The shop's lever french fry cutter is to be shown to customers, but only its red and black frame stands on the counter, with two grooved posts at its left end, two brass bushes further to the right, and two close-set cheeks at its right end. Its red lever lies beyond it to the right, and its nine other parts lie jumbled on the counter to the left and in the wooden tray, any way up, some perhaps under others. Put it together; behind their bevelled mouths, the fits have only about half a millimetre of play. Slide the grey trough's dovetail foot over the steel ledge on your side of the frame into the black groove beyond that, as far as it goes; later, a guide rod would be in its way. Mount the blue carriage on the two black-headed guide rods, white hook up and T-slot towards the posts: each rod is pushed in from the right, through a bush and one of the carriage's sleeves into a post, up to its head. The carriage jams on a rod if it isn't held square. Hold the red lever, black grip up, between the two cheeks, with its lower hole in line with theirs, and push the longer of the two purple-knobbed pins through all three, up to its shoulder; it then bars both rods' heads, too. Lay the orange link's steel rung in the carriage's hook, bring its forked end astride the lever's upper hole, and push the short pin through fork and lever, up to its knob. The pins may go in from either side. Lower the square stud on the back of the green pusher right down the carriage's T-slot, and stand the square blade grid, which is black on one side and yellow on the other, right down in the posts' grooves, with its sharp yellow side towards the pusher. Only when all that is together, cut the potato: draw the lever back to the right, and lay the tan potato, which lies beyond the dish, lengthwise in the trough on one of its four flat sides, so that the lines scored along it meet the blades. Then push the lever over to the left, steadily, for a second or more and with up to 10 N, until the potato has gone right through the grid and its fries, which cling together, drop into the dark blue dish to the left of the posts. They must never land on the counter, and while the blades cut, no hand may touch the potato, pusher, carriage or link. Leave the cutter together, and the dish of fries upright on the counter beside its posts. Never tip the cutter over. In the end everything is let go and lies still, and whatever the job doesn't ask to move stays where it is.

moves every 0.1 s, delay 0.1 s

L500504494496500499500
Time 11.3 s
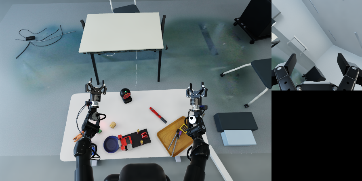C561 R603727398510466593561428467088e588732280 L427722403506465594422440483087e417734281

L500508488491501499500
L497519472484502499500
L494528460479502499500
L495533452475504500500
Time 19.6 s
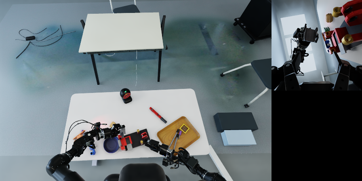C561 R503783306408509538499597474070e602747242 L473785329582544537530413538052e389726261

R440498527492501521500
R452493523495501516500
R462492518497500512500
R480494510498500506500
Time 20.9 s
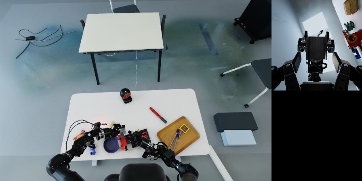C561 R475782319410489542472589465070e575762253 L473785329582544537529412538052e389726261

R486497506
R493499503
R497499502
R500501501500500500460
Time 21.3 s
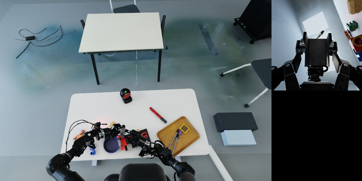C561 R472781320410488542472589465070e571762255 L473785329582544537529412538052e389726261

R500500501500500500460
R500500500500500500460
R500500500500500500460
R500500500500500500460
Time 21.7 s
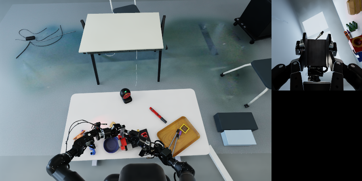C561 R472781321410488542472589465052e571762255 L473785329582544537529412538052e389726261

R500500500500500500460
hold
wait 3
L500500500499500500514
L500500500499500500512
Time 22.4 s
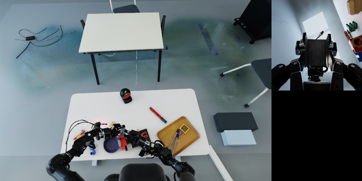C561 R472781321410488542472589465052e571762255 L473785329582544537529413539053e389726261

L500500500500500500510
hold
hold
hold
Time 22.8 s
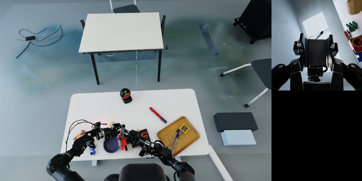C561 R472781321410489542472589465052e571762255 L473785329582544537529412538063e389725260

hold
L491496496
L482491492
L467484490501497502500
L457479489501494504500
R500500498505497496490 L456474513506485510500
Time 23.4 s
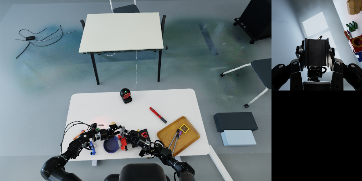C561 R472781321410489542472589465052e572761256 L463779325580545540530413539063e384719255

R500500497511495492490 L459472536511478515500
R504499495520491485490 L475471554512479515500
R506500491526487480490 L486475564511481514500
R510500490530485478490 L497475567509482510500
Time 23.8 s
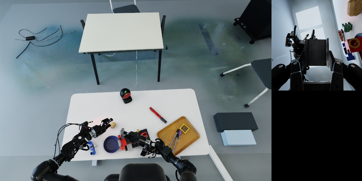C561 R472782317404497527494599487052e576758260 L449771345551553568537415538063e383713254

R511500489532484478490 L501478564508482508500
R511500488532483478490e523469527 L504484546505487505500
R510500488532482479490e520467528 L507488528502491503500
R511500489532480479490 L504494513501495501500
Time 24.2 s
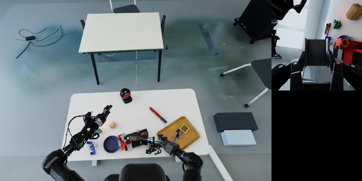C561 R475784310402520506520592534052e583748270 L447765364530552580537417541063e388716264

R510500490531479480490 L504496504
R509501490531478481490
R509502490530477482490
R508504490529476482490
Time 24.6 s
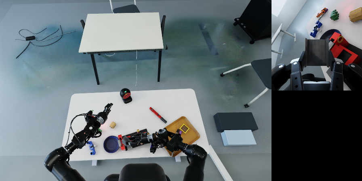C561 R479786304412546490523560577052e585735279 L448764365530552580536416541063e390716266

R507505490529475482490
R506508490527474483490
R506511491526473483490e480462524
R504517492524473484490e473464523
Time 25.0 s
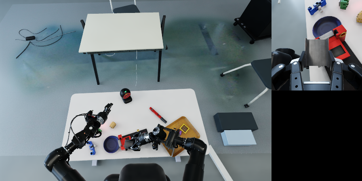C561 R483792299432572484500522597052e580724287 L448764365530552580536416540063e390716266

R502519495523472485490
R499520497515479489490
R497520498509485492490
R498512500505493496490
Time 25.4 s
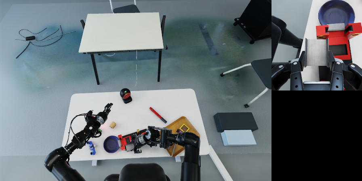C561 R485801297451586484472501596052e571716292 L448764365530552580536416540063e390716266

R497502500502498499490e492494503
R498499501e496494502
R499498502
R499499501
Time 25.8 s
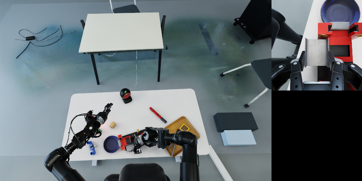C561 R484802297452586485470500595052e568715293 L448764365530552580536416540063e390716266

hold
hold
R498505502500500500506
R497510502501499500500
R498508503
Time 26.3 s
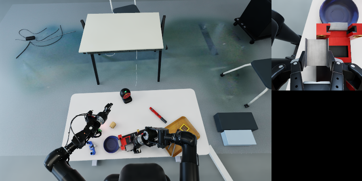C561 R484803298452586485470499595052e567715293 L448764365530552580536416540063e390716266

R501504505
R498501505e492494502
R494501504e489494503
R497499505
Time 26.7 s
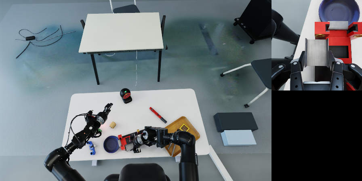C561 R483804299452586485469500595052e565715294 L448764365530552580536416540063e390716266

R502499506
R500500504
R496500504
R497500507
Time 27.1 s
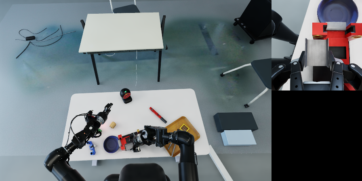C561 R482804301452586485469499595052e563714294 L448764365530552580536416540063e390716266

R499499507e492494502
R499499505e494494502
R499499503
hold
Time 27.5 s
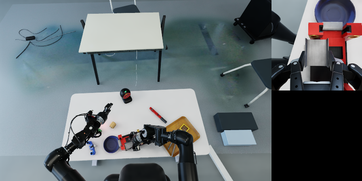C561 R482804302452586485469500595052e561713294 L448764365530552580536416540063e390716266

hold
R498500508
R496500515
R495500518
R494500518
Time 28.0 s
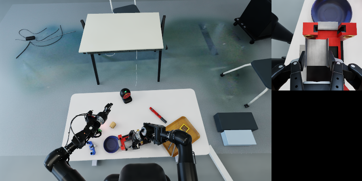C561 R481804306452586485469500595052e559714294 L448764365530552580536416540063e390716266

R494500517
R495500516
R497500509e489497500
R499500504e494496501
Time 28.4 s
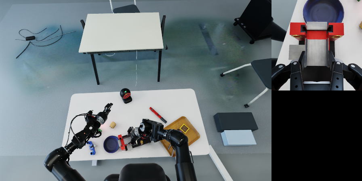C561 R479804311452586484469501595052e555715294 L448764365530552580536416540063e390716266

R499499504
R499499504
R499500504
R499500504
R499499504
R499499504
R499499504
R499500504
R499500504
R499499504
R499499504
R499499503 L498502496503505506500
R499499502500500500500 L495503491506510511500
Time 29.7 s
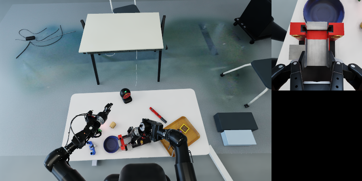C561 R479804311452586484469500595052e554714294 L448764365530551580538416539063e389716266

R499499502500500500514 L484512472508519521500
R499499502500501500513 L474518456509526528500
R504491502500501500510 L464525446504529531500
R510484502 L462524445501529531500
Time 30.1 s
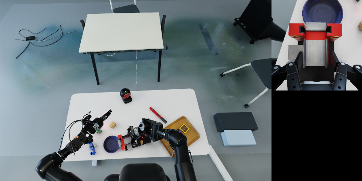C561 R479803312452586484469500595064e554713294 L443769352539554575571431512063e384710258

R519472507503499500500 L463522449497527530495
R525464508506498499500 L467519453494526528495
R543465507516491494500e528446495 L472516460492526526500
R557469504524485490500e531436488 L474516464490525525500
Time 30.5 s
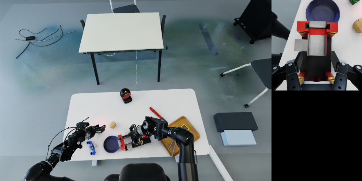C561 R486793313454588488465494593064e562703294 L430779330539575553592466480059e379701248

R566478499523482488495 L478515470489524525500
R568486495520483487495 L480514472488524524500
R570496491515485488491 L485514476488524522500
R568499489512485489491 L486516478487524522500
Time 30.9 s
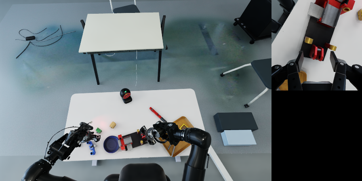C561 R516786312471595509437475574059e575683287 L420787314520595523585495447059e381698252

R568504489508488491491 L488518479486524522500
R567506488506489493491 L490518481485524522500
R567510487503492496491e532493476 L491521484485523520500e532490545
R566512486501494497491e532497475 L491520490486523519500
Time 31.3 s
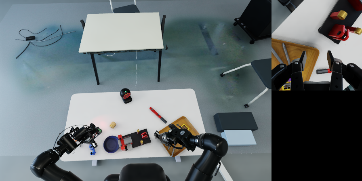C561 R540789308479597514423475559047e587678280 L414795305496600499566502425059e387698263

R565516487501494499491 L494519496489519514500
R564520487500494501491 L497518498492514510500
R556530487497494502491 L498511499496507505500
R546537489496492503493 L501503500e515491510
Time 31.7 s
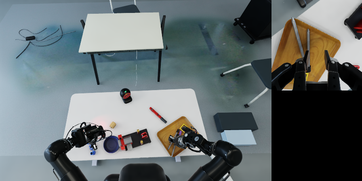C561 R567797304477597512416475548034e598681273 L411803302477597487546500411059e398697276

R527536491496491502500 Le513487508
R513532492495493501500 L500497506
R500518495497495501500 L500498504
R501509496
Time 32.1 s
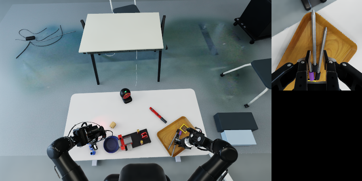C561 R574808303474596505412474540030e600688275 L412803302477596487546499411059e401695278

R501503497
R501502498
R501501499
R501501498
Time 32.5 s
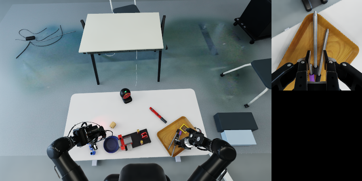C561 R574809303474596505412474539030e599689276 L411803302477596487546499411059e401695278

R501501498
hold
hold
hold
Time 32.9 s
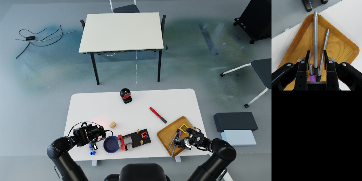C561 R574809302474596505412474539030e599690276 L411803302477596487546499411059e401695279

hold
R498509500 L498509499
R496518500 L497518498
R493522500 L495523494
R492522499 L496523494e509508507
R493518500 L496519495e511504508
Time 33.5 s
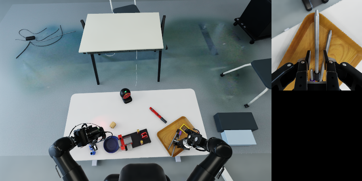C561 R572816303474597505412475540030e598695279 L410811301478597487547499412059e402699280

R495514499 L496513498
R497507500 L499506500
R498502500 L500503497
R498500502500501500470 L500501498500500500460
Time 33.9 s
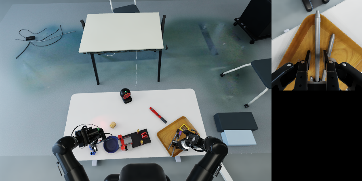C561 R571820302474597504412475539030e596698281 L409814301477596488546500411059e404700281

R498500502500501500470 L500501498500500500460
R498500502500500500482 L500501498499499500460
R499500501500500500490 L500501498499499500462
R499500501500500501490 L500501498500500500462
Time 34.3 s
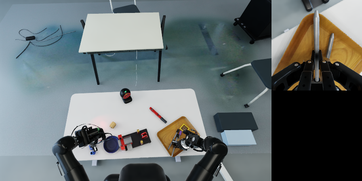C561 R571820302475597505412475540010e596699281 L409814301477596488546500411038e404700281

R499500500500500501490 L500501498500500500462
L500501498
L500501498
L500501498
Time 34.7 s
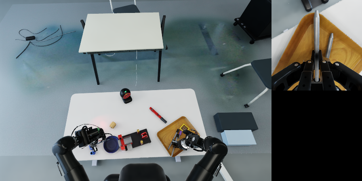C561 R571820303474596505412474540010e596698281 L409814301476596488546500411038e404699281

L500501498
L500501498
L500501498
L500501498
L500501498
L500501498
L500501498
L500501498
L500501498
L500501498
R500490500 L500490498
R500480500 L500480498
R498463506502506498490 L506462502505500496490
R495452509504512497490 L512450503509500492490e482455474
R474460523503524493490 L534451502513502484490e478457466
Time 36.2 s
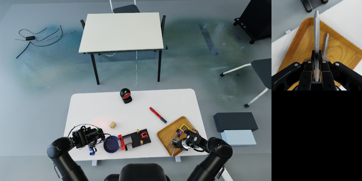C561 R570808302477597507415476547010e595691280 L412802299482598491546500411038e399691275

R456475534501534489490 L552456502516506478490
R439492533495533490490 L565467500514509474490
R437505528491533491490 L567475502513511474490
R439511519489528494490 L568483504512512474490
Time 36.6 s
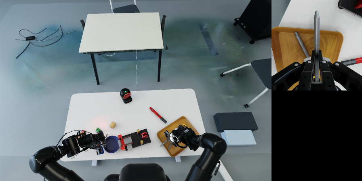C561 R551803315497600509450490586010e583688285 L436789300516598512536505407038e392683265

R440511509488523497490 L570488505510511474490
R455507502492513498490 L569495507508509474490
R467504497495504500490e466504508 L569499509508509473490
R485502496497501500490e477496503 L567507513506506473490
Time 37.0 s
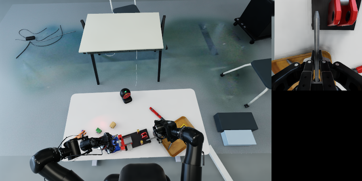C561 R532806315500600496471504596010e567694293 L465784305554581522525509404038e392690268

R494499503 L566512516504504473490
R498498503 L557524517502501475490
R499499501 L549532517500498477490
R499499501 L529535509497496486490
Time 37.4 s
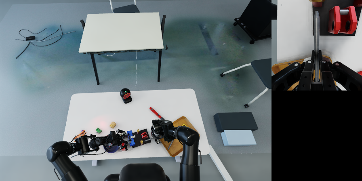C561 R531806316500600496470504595010e562693294 L488791314579555526527507404038e399707277

Re492494500 L514531502496497492490
Re492494500 L505516500497498496490
R499498502 L502505500
L502499501
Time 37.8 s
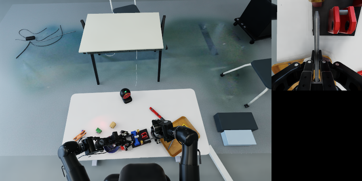C561 R531806316500600496470504595010e561692294 L491799315582550527531501405038e403718279

L502499501
L502498501
L501498501
hold
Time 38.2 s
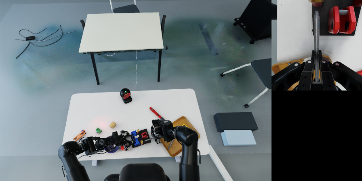C561 R531805316500600496470504595010e561692294 L492799315582550527531501405038e403719279

hold
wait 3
R500500500504500501490
R500500500509500502490
R501500498514501504490
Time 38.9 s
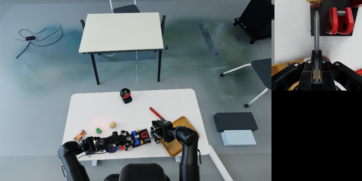C561 R530806316499600501469499595010e562692293 L492799315582550527531501405038e403719279

R501499499517501505490
R502499496513500504490
R502501495509500503490
R502501497505500502490e501499499
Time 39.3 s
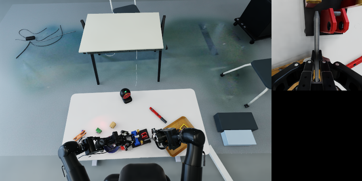C561 R530805317492597524471475592010e568690292 L492799315582550527531501405038e403719279

R502501497e497497500
hold
hold
hold
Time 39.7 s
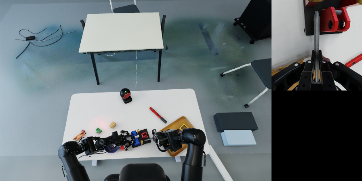C561 R531805317491597525471474592010e568690292 L492799315582550527530501405038e403718279

hold
L503500501501500501506
L506499503
L506499501
L503500499
hold
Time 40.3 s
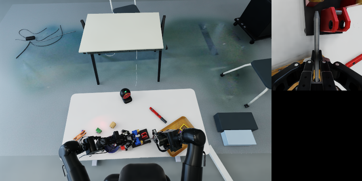C561 R531805316491597525471474592010e568690292 L493798316582550527531502405039e404718280

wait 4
R494500498
R488500496
R486501494
R487502495e482499502
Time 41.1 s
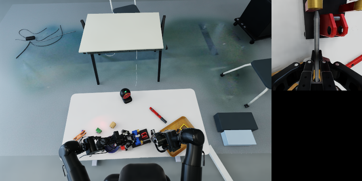C561 R527805316491596525471473592010e567690292 L493798316582550527531502405039e404718280

R493502496e486498502
R497500500
hold
hold
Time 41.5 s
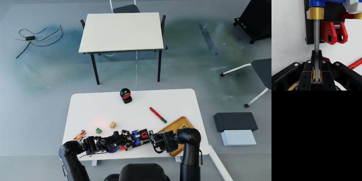C561 R525805314491597525471474592010e562690293 L493798316582550527531502405039e404718280

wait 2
R495500499
R488500497
R486498498
R489497500
R494500498e489497500
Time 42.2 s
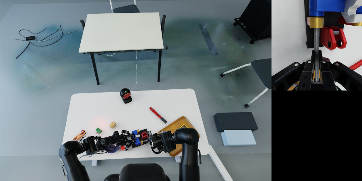C561 R521805313492597524471475592010e560690293 L493798316582550527531502405039e404718280

R495504496e489499500
R494503499
R492501501
R492498498
